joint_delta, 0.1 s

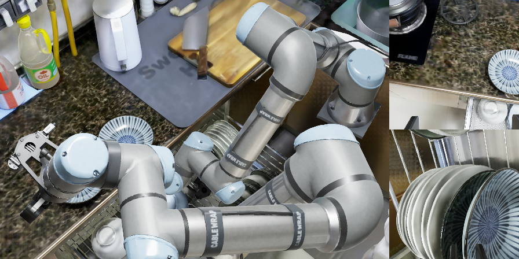R joints -17 -139 -92 -84 73 -82, 332 -51 -119, 8 -74 -67, 34 65 -67, 21. L joints -45 -52 -110 -85 70 41, 375 483 420, 49 1 -87, 1 -100 -1, 88. Camera -149 730 1337, 32 -49 -81, -83 -55 0

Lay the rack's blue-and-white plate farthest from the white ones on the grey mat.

R493499478528498497493 L500500500500500500501
